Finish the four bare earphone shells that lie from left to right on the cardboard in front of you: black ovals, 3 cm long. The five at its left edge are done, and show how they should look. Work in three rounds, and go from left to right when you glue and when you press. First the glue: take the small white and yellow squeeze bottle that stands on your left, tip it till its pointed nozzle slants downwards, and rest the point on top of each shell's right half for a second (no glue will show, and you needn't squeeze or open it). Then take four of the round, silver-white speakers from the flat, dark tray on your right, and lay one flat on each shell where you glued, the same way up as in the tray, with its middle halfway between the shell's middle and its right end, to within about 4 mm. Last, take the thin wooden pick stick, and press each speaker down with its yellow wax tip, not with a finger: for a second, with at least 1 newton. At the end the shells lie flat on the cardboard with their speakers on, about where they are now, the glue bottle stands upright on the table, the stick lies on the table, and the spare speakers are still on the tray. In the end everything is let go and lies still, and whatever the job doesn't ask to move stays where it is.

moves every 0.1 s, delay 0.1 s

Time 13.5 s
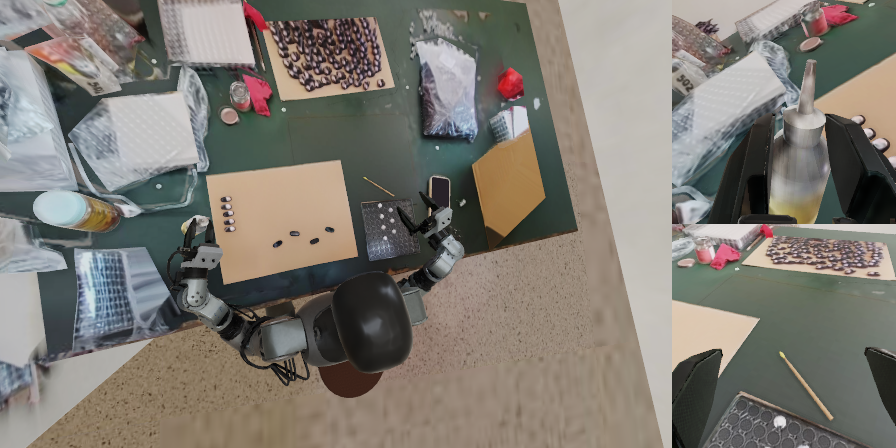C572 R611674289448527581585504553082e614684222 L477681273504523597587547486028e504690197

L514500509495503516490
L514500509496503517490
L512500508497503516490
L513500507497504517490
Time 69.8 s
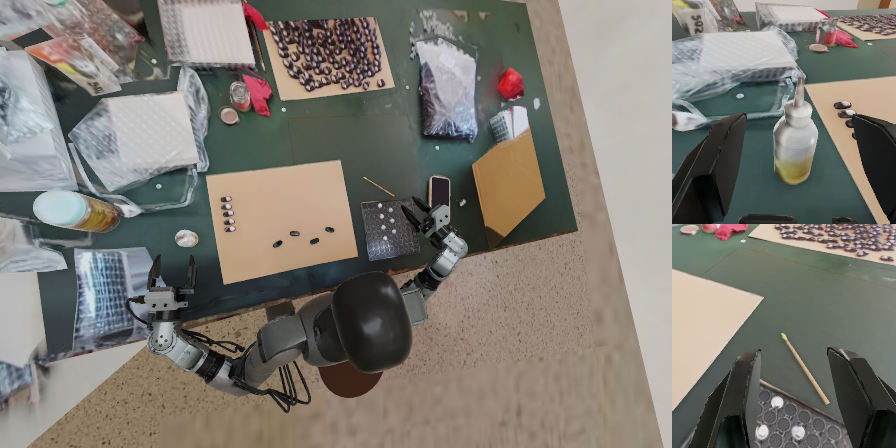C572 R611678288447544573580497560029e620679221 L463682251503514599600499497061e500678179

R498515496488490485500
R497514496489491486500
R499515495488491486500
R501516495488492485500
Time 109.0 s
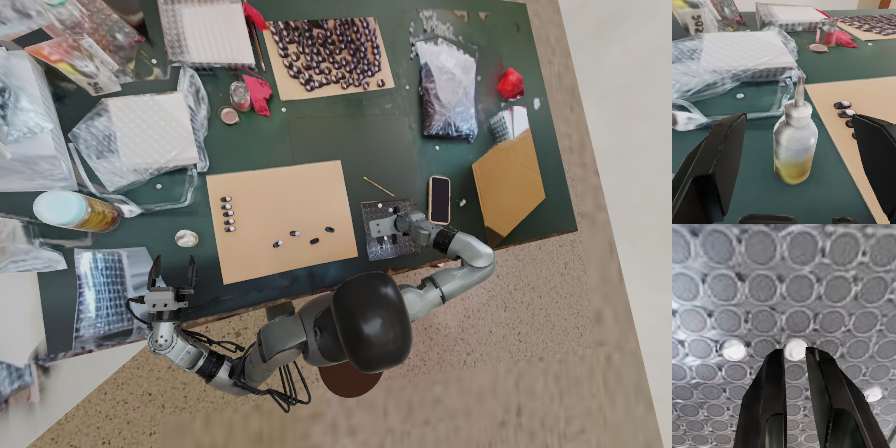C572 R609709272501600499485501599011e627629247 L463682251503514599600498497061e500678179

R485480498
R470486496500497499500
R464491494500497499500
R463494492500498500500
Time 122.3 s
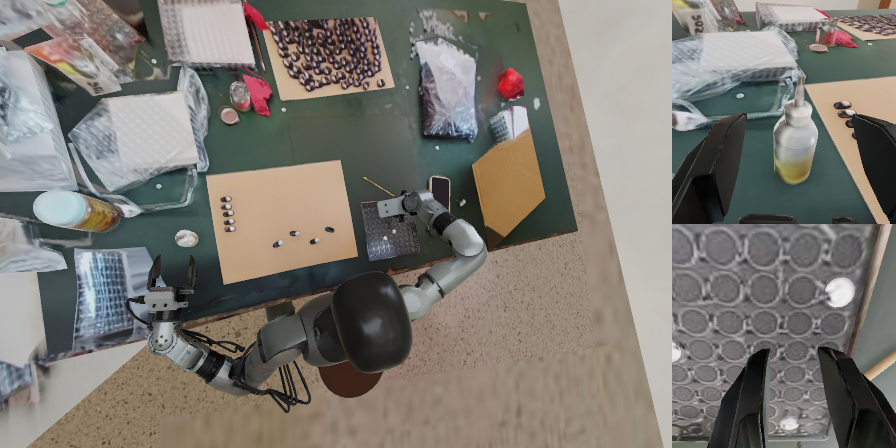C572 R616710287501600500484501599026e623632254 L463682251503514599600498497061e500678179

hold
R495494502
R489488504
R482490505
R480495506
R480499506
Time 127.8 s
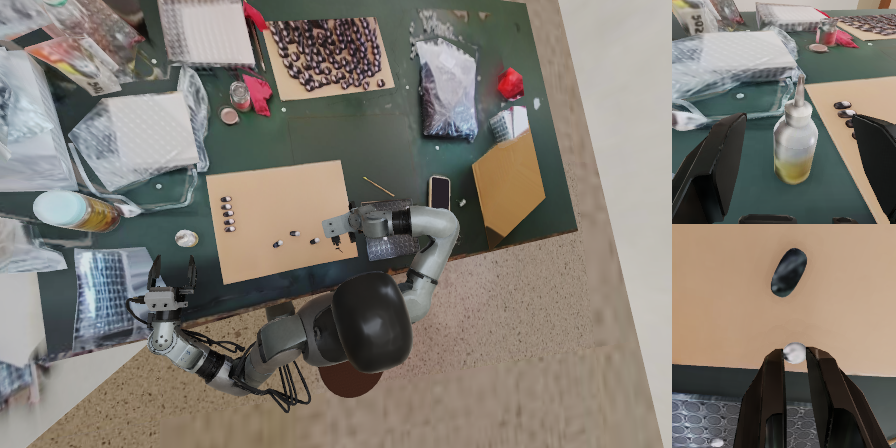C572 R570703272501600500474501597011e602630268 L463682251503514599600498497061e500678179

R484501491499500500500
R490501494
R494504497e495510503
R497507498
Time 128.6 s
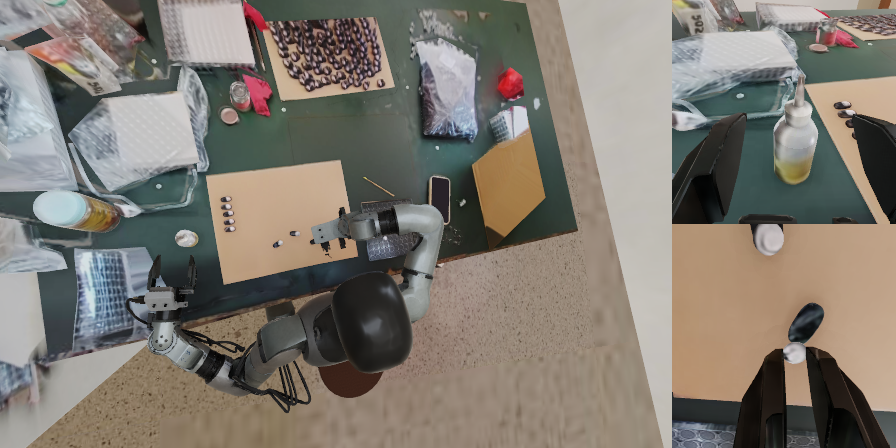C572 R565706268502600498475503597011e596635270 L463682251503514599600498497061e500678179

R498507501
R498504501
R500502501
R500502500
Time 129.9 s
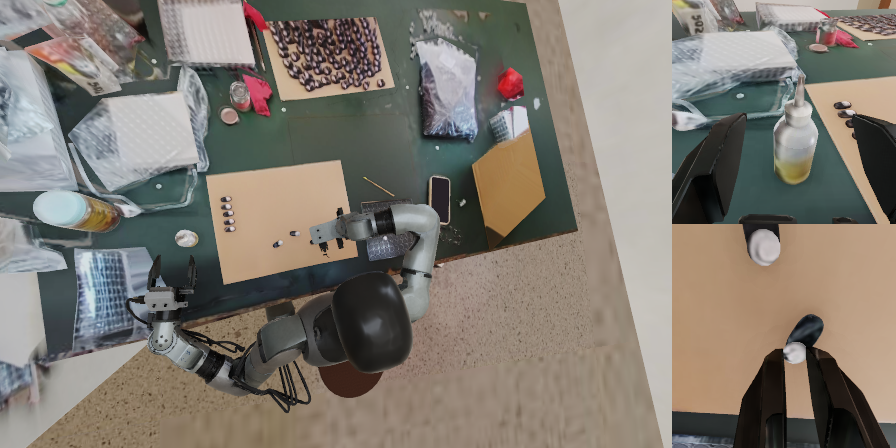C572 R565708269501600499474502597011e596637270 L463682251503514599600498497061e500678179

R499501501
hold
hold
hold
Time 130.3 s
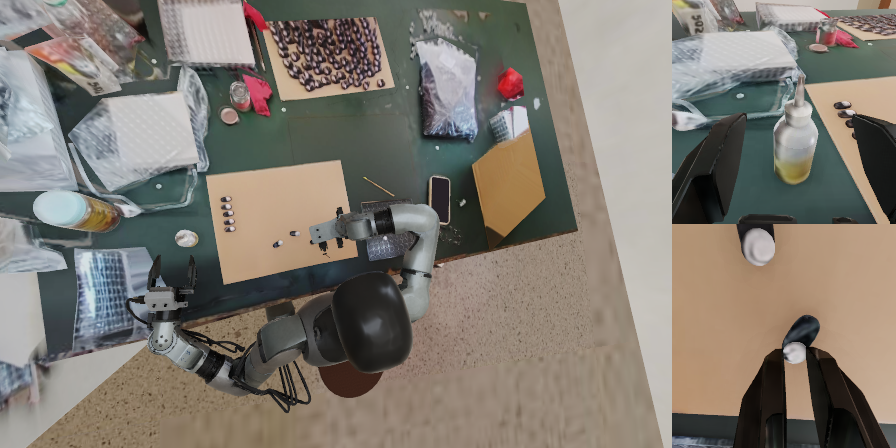C572 R565708269501600499474501597011e595637270 L463682251503514599600498497061e500678179

hold
hold
R500501500500499500515
R500501500500499500515
R500500500500500500510
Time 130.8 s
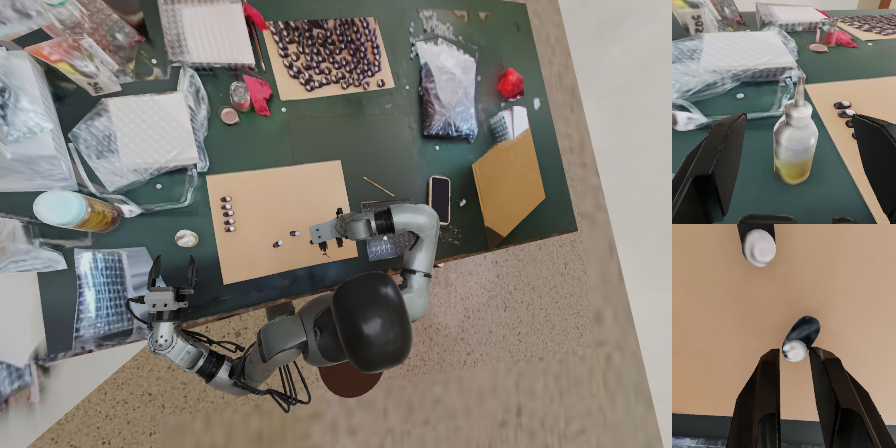C572 R565709269501600499474501596025e595637270 L463682251503514599600498497061e500678179

hold
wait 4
R500491500
R500483500
R508480508501504504500
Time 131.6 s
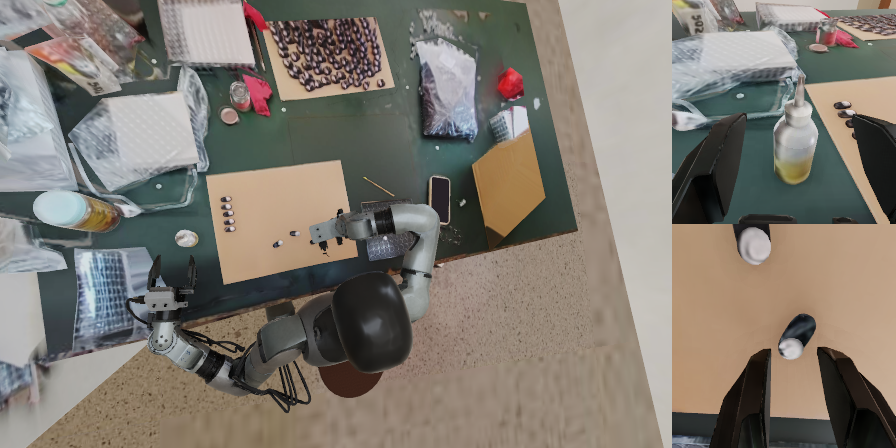C572 R565706270501600500474500597025e598635269 L463682251503514599600498497061e500678179

R516483516500509509500
R523490525501512513500
R524497529502512514500
R516501519501507509500
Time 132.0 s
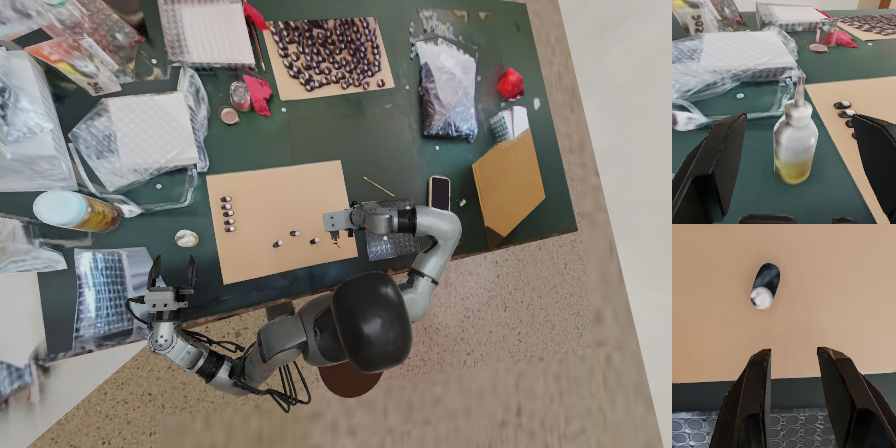C572 R573702277489599501490498599025e609632265 L463682251503514599600498497061e500678179

R515501521502508510500
R519500525502510511500
R518500522502509509500
R517499523502508510500
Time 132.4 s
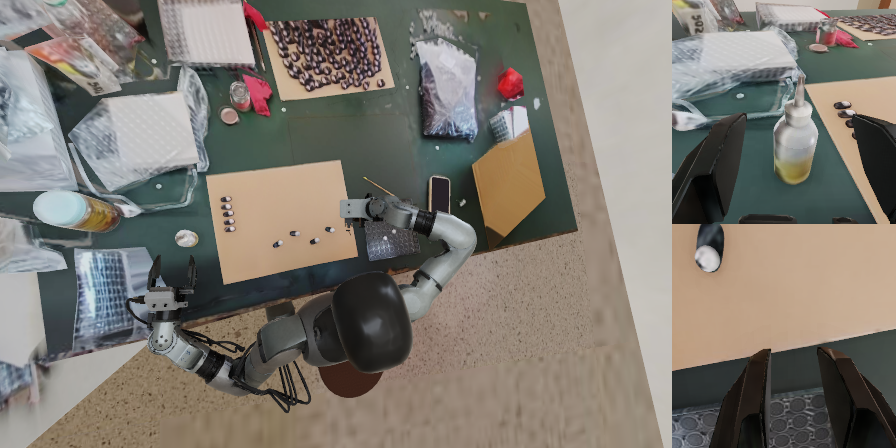C572 R579702285476597504504496600025e618633259 L463682251503514599600498497061e500678179

R520499526502511512500
R519499523503510509500
R517498524503509510500
R520498526503511511500
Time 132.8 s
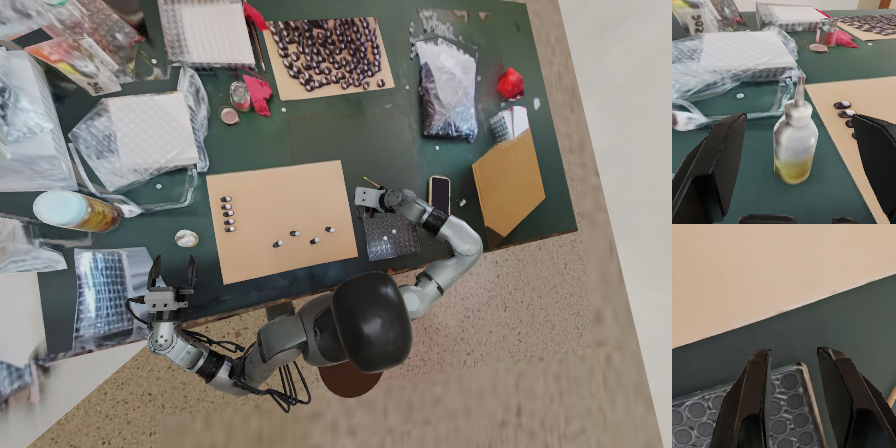C572 R586703292466594510517496598025e622634256 L463682251503514599600498497061e500678179

R519498523502510509500
R517496525503510511500
R518495527502512513500
R516496524502511511500
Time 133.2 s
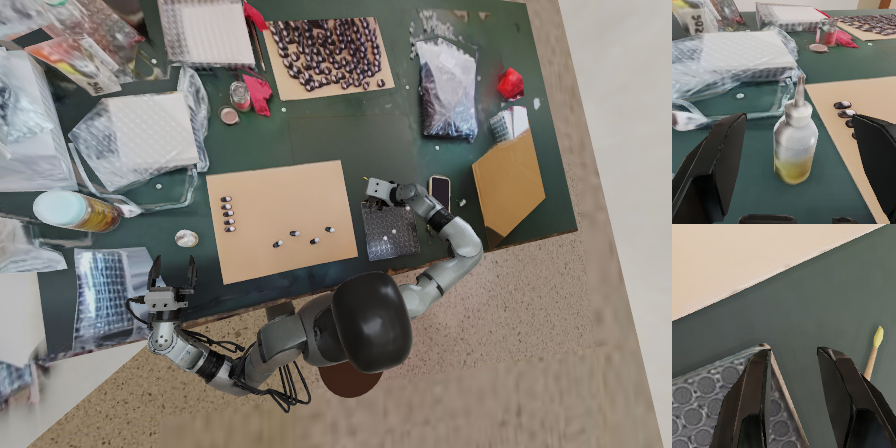C572 R594704299458589516530497595025e624637255 L463682251503514599600498497061e500678179

R514494524503509510500
R513494521503508509500
R514495521503509509500
R512495518503508508500
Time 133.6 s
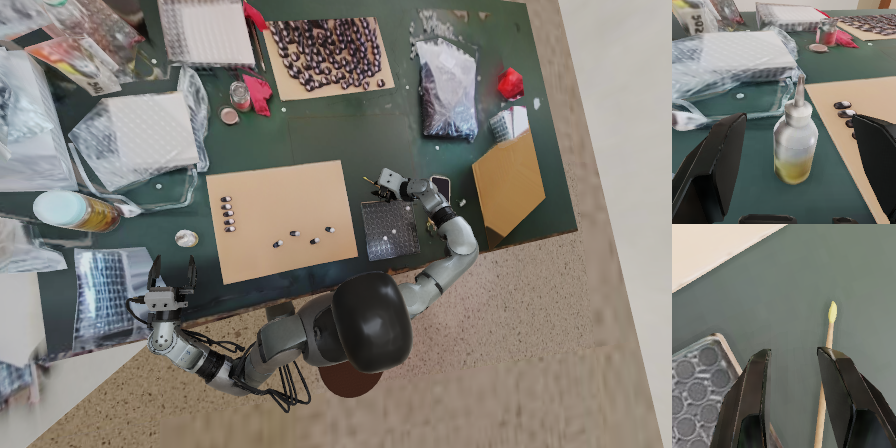C572 R599704305451585522539499592025e623640255 L463682251503514599600498497061e500678179

R507495513502505506500
R505499509502504504500
R503502507501504504500
R503505505501504504500
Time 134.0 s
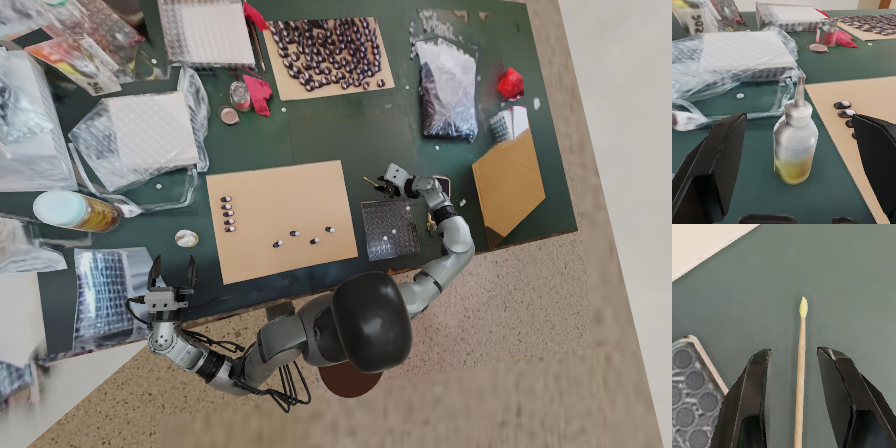C572 R600705307449583524543500590025e623642256 L463682251503514599600498497061e500678179

R503504506502504503500
R504503506502503503500
R503503506502503503500
R503502506501503503500
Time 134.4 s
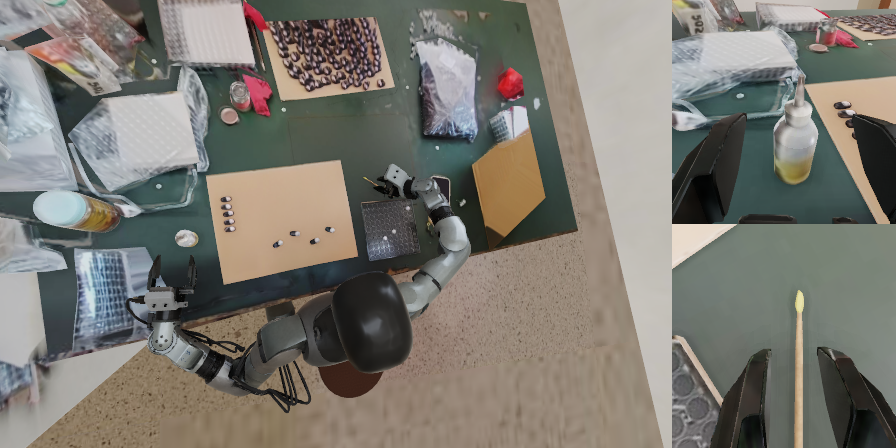C572 R601707308447581526545501589025e622644256 L463682251503514599600498497061e500678179

R502499505501502502500
R502498504
R502497502
R501497502
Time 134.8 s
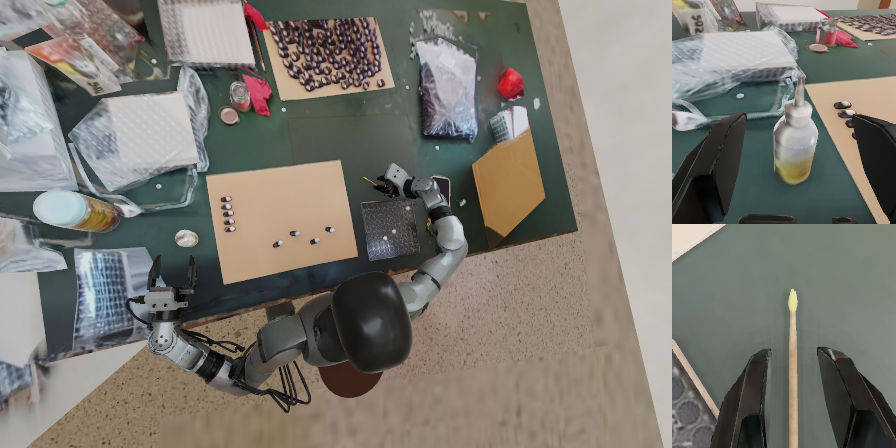C572 R601708309447580526546501589025e622646257 L463682251503514599600498497061e500678179

R501497502
R502497502
R502497502
R502497502
R502497502
R502497502
R502497502
R501498502
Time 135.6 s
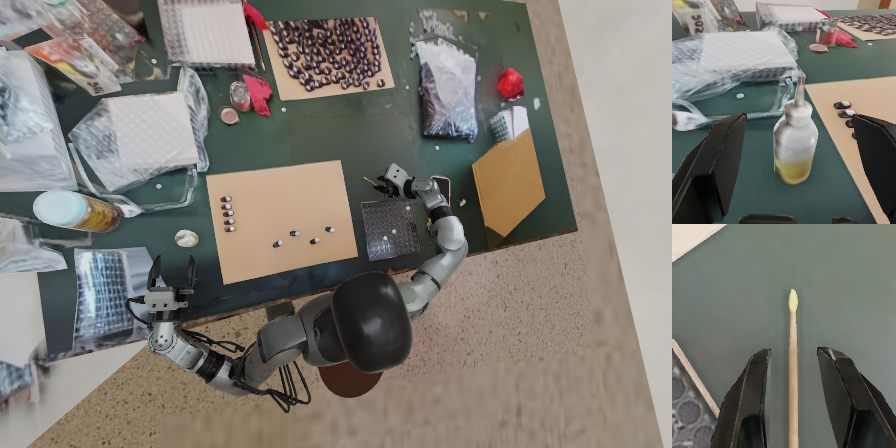C572 R601708309446580527547502589025e622646257 L463682251503514599600498497061e500678179

R501499502
R501499501
hold
hold
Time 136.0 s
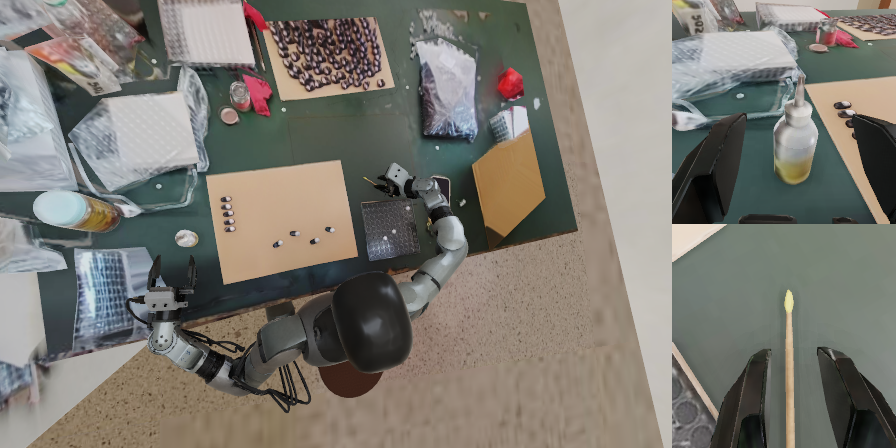C572 R601707309446580527547501588025e622646257 L463682251503514599600498497061e500678179

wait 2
R500502500
R499505500
R499506500
R499506500
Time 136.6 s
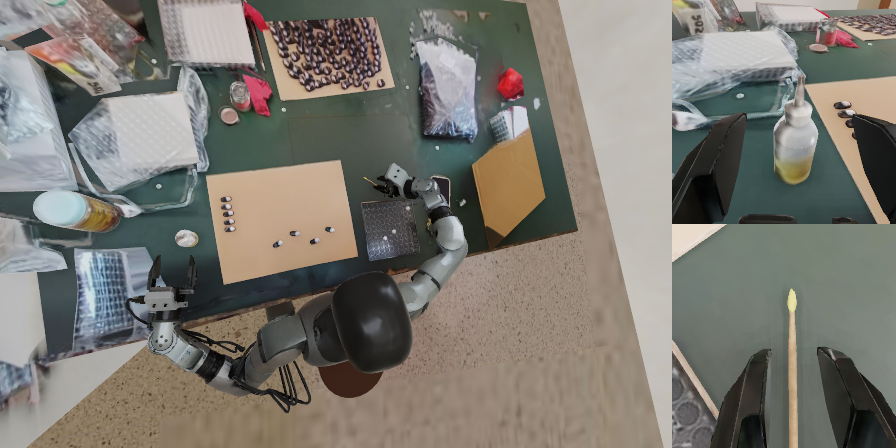C572 R601708309446580527547502588025e622646257 L463682251503514599600498497061e500678179

R499506500500499500500
R499506500
R500506500
R501505500
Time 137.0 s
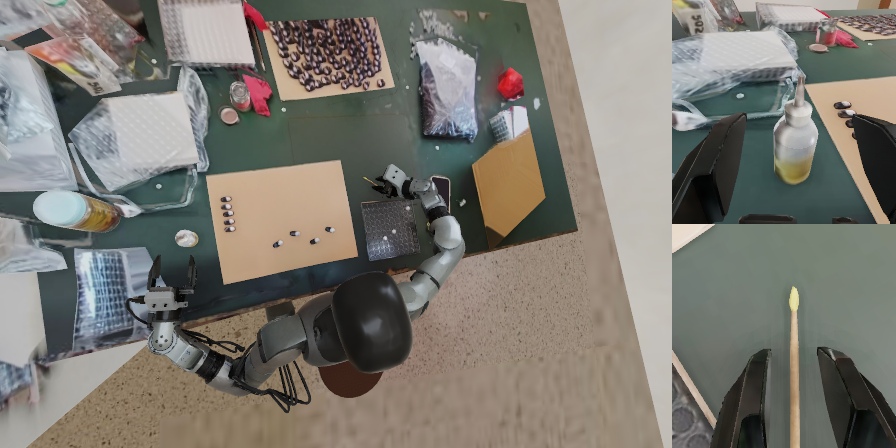C572 R601710309446580527546501589025e621648257 L463682251503514599600498497061e500678179

R500505500
R500504500
R500505500
R500507499
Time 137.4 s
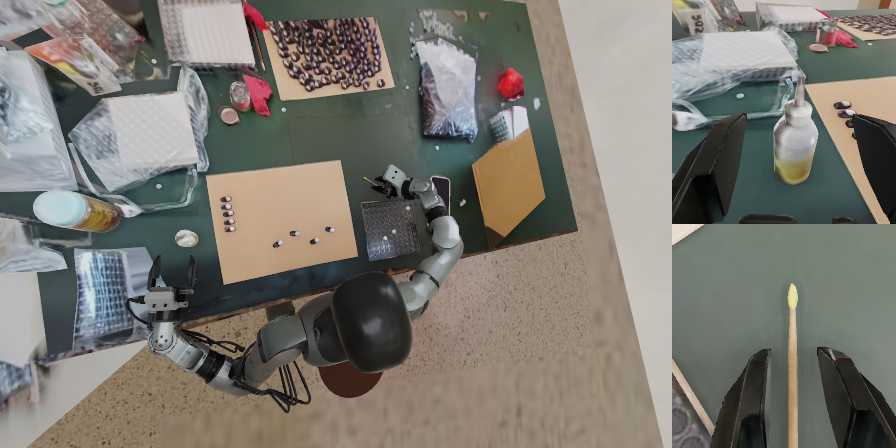C572 R601711309446579527546501589025e621649257 L463682251503514599600498497061e500678179

R500508498
R500500500500500500500
R500500500
hold
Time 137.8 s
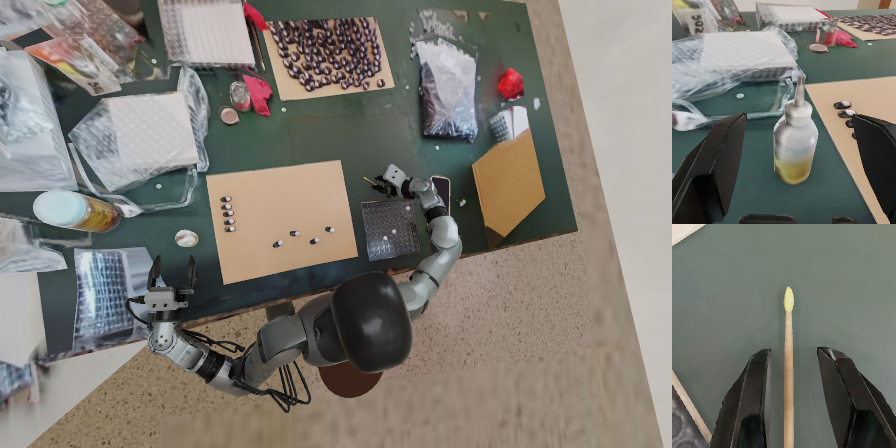C572 R601711310445579528546501589025e621649258 L463682251503514599600498497061e500678179

hold
hold
R500501500500500500475
R500501500500500500475
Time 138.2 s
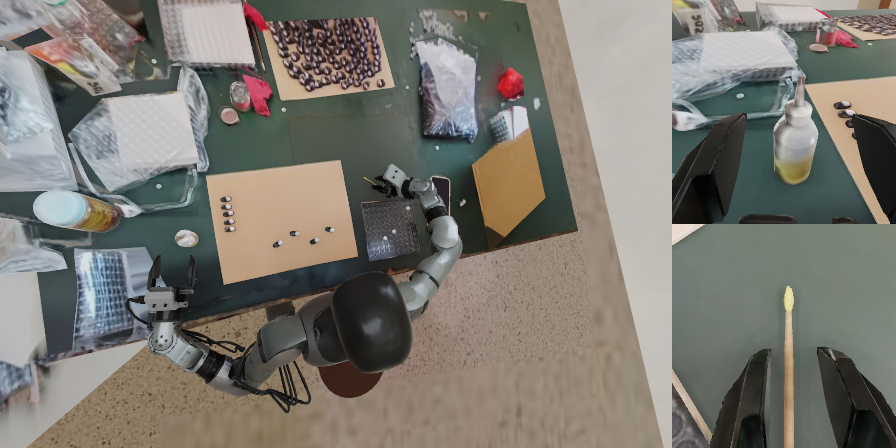C572 R601711310445579528546500589014e621649258 L463682251503514599600498497061e500678179

R499501500500500500487
R500501500
hold
hold
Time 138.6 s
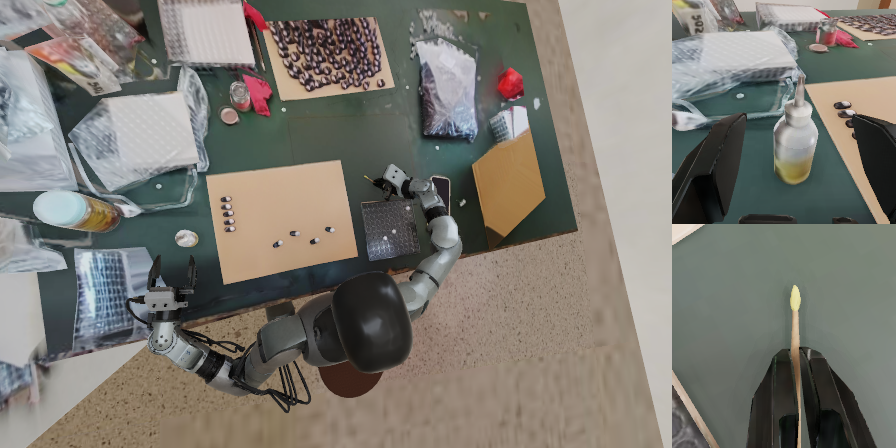C572 R601710310445579528546500589004e621647257 L463682251503514599600498497061e500678179

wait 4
R499488499
R499475499
R488474490499495496497
R477483480499491493497
R475493476498490491497
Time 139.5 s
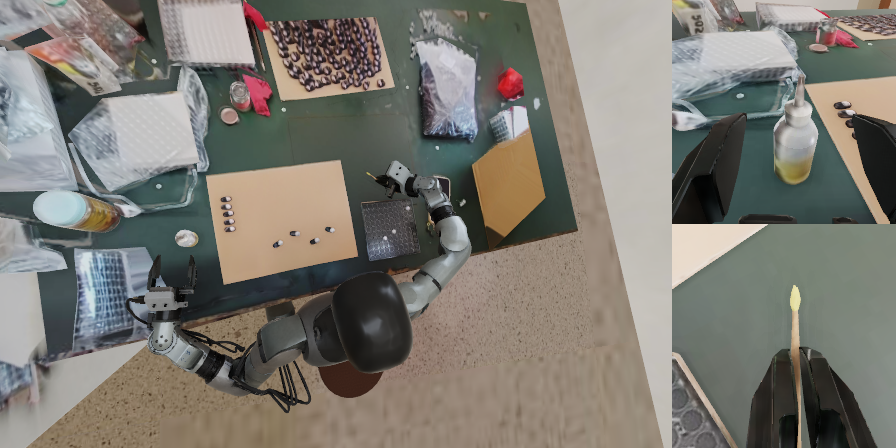C572 R596701308446580527542498591004e623641256 L463682251503514599600498497061e500678179

R473498474498489490497
R471500474498488490497
R470500473499487489497
R469501473499487489497
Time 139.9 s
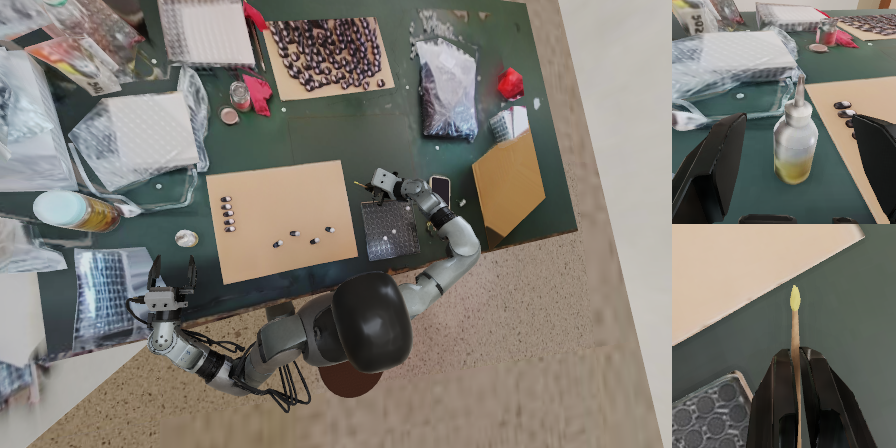C572 R585700299452586518529496596004e623636256 L463682251503514599600498497061e500678179

R469500474500488488497
R469500474500488488497
R470499474500487488497
R469499473499487489497
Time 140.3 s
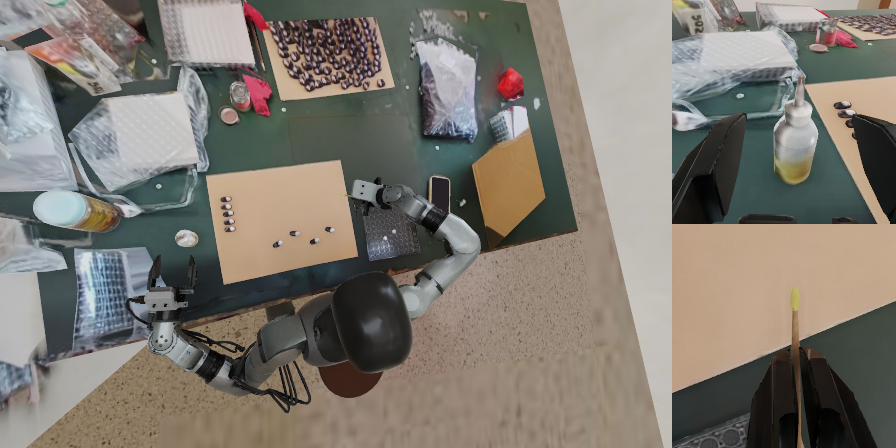C572 R574700291462592512513493599004e618634259 L463682251503514599600498497061e500678179

R469498474499488490497
R468496475500489490497
R467496475500488490497
R468496476500488490497
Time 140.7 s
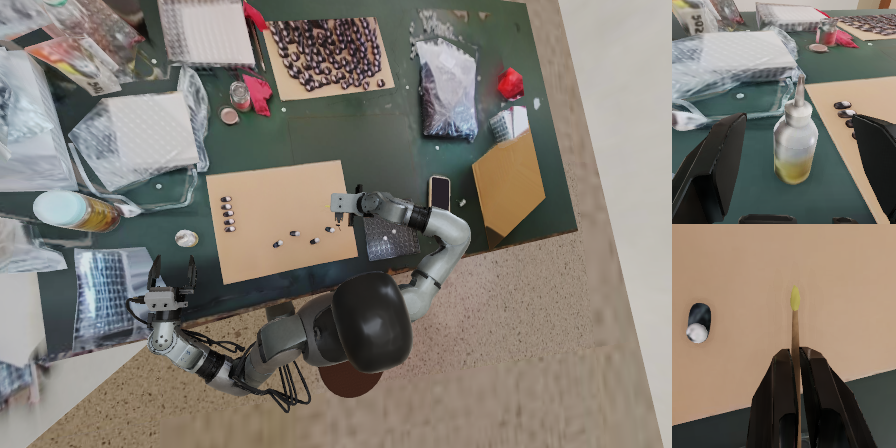C572 R562699282472596505497494600004e608632265 L463682251503514599600498497061e500678179

R469496477500489490497
R469495478501489491497
R469494479501490491497
R469494479500489491497
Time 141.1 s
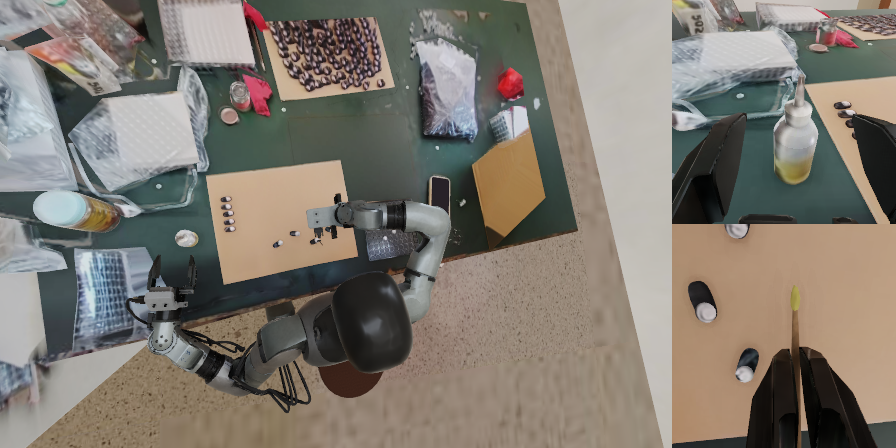C572 R552699275482598502483495598004e595631269 L463682251503514599600498497061e500678179

R468494479500489490497
R469495480501490491497
R472498482501492492497
R476500486500493494497
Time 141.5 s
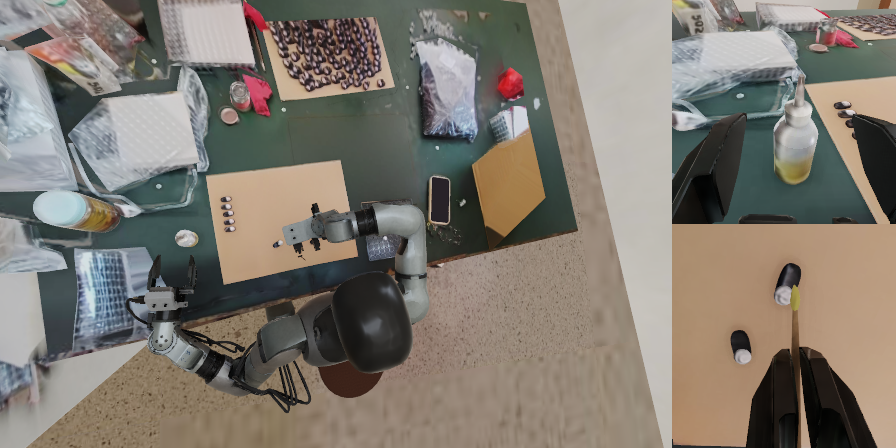C572 R541698267493600500469498595004e579630268 L463682251503514599600498497061e500678179

R480501490500494495497
R484501494501495496497
R488501499502497497497
R491502501502498498497
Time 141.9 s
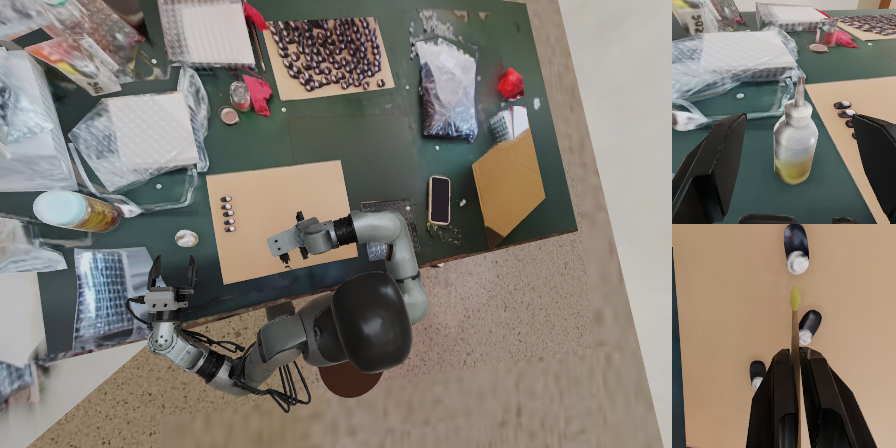C572 R534699262499600497463502593004e569631265 L463682251503514599600498497061e500678179

R493504503503498499497
R493505503503498499497
R493505503502498499497
R494505503
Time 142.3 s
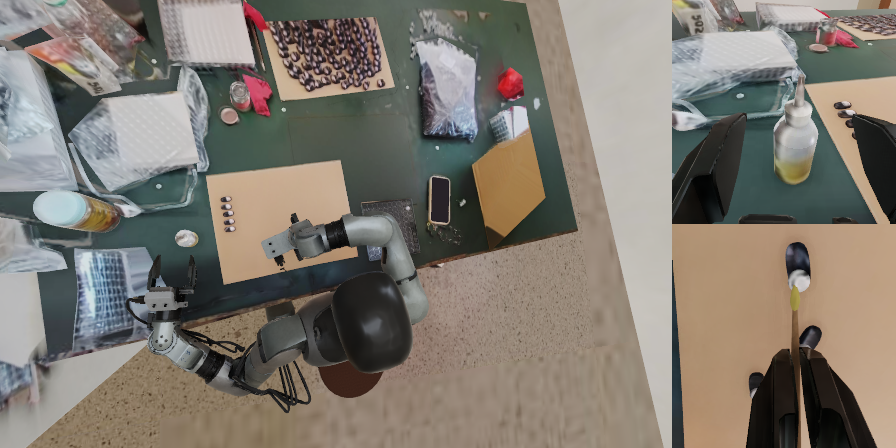C572 R532700261501600498462503593004e566632264 L463682251503514599600498497061e500678179

R494505503502498500497
R495503503502498500497
R497502503
R499500504
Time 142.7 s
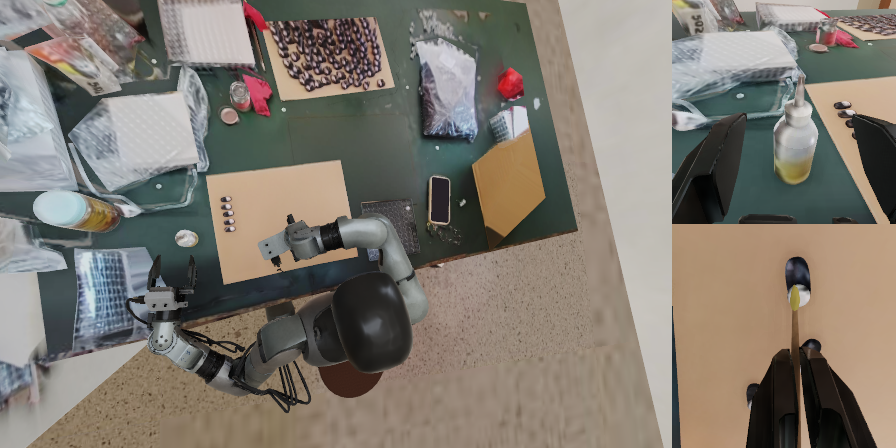C572 R531702261501600498461503592004e564633263 L463682251503514599600498497061e500678179

R499500504
R499500504
R500500504
R500499503
R500499503
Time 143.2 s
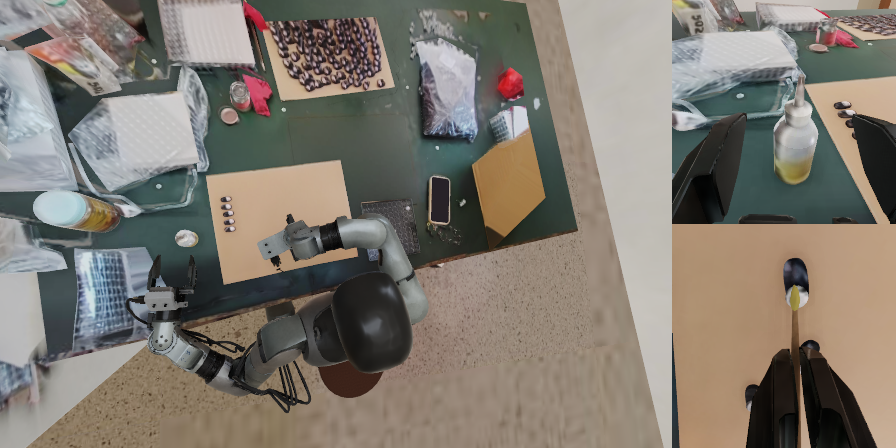C572 R531702261501600498461503592004e564633263 L463682251503514599600498497061e500678179

R500499503
R500499503
R500499503
R500499503
R500499503
R500499503
R500499503
R499499503
R499499503
R499500502
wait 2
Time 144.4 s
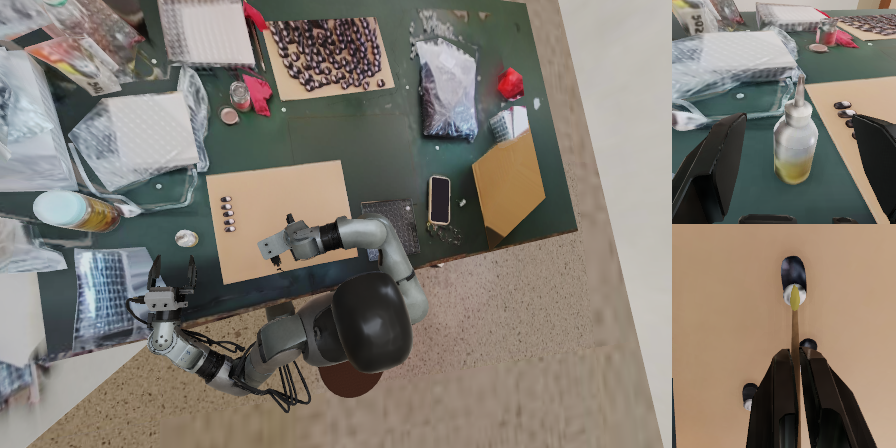C572 R531702262501600499460501592004e564633263 L463682251503514599600498497061e500678179

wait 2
R500502500
R500504499
R500505499
R500504499
R500503499
R500503499
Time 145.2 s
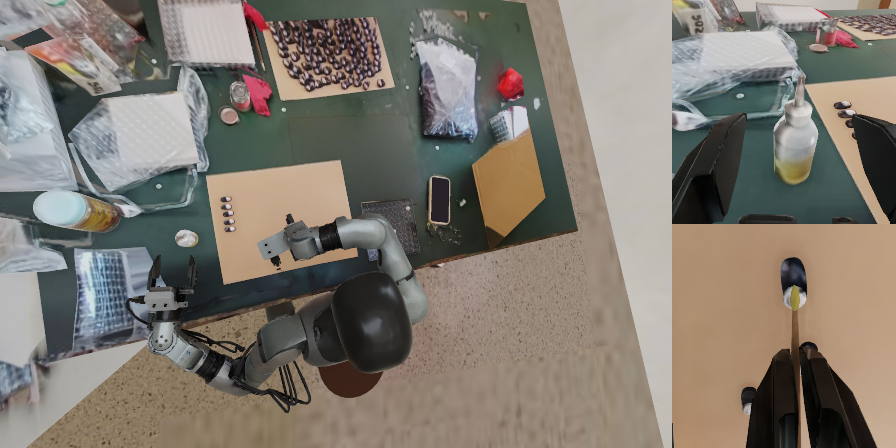C572 R531703261501600499460501592004e563634263 L463682251503514599600498497061e500678179

R501504499
R501503498
R501503499
R501503499
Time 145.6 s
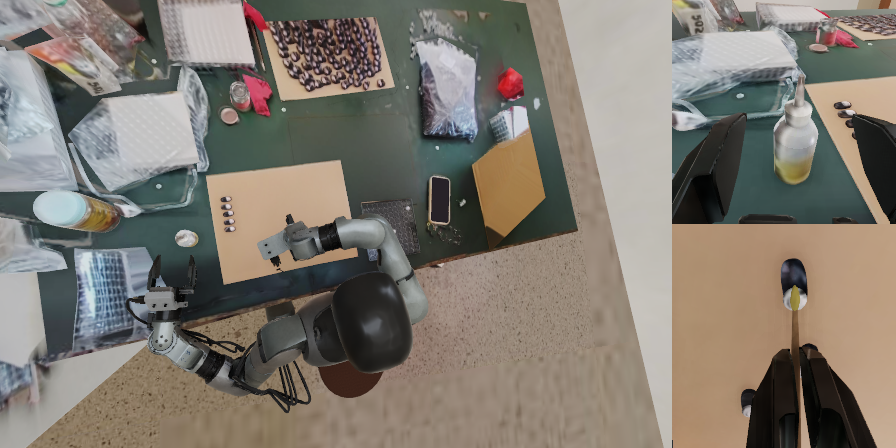C572 R531703261501600499460501592004e563634263 L463682251503514599600498497061e500678179

R501502499
R501502499
R501502499
R501502499
R501502498
R501502499
R501502499
R501502498
R501502498
R501502499
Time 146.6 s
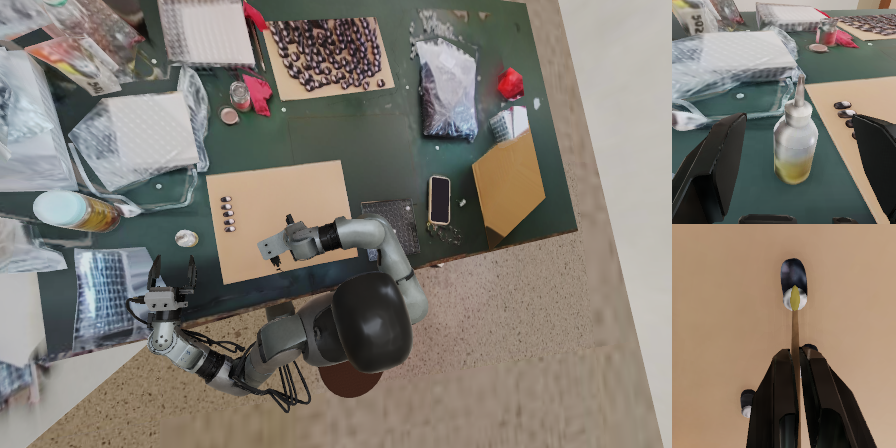C572 R531703261501600499460501592004e563634263 L463682251503514599600498497061e500678179

R501502499
R501502499
R501502499
R501502498
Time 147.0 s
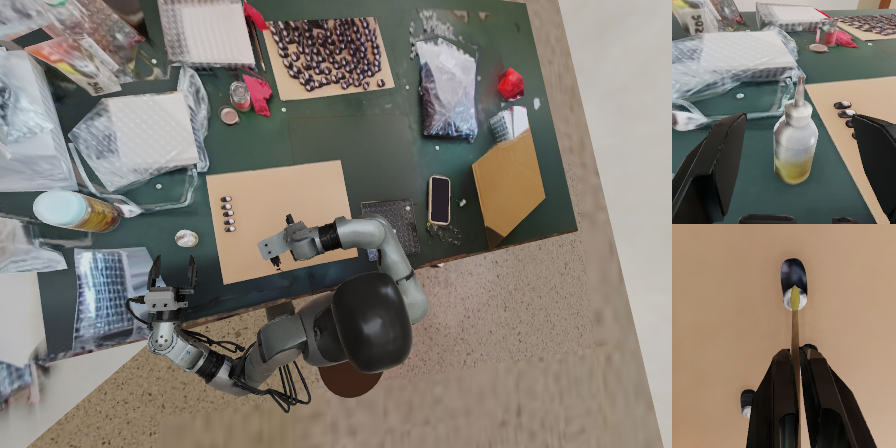C572 R531703261501600500460501592004e563634263 L463682251503514599600498497061e500678179

R501502499
R501502499
R501502498
R500498499
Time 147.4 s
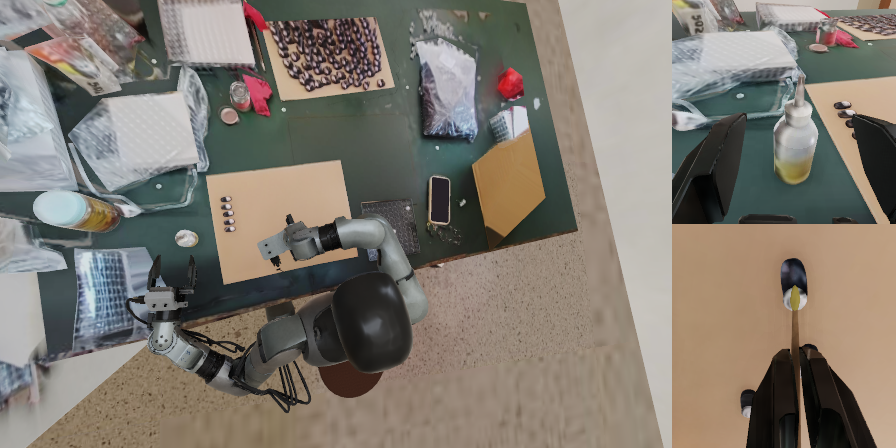C572 R531703261501600500460501592004e563634263 L463682251503514599600498497061e500678179

R500494500
R500491500
R500489500
R506491502
R512493505
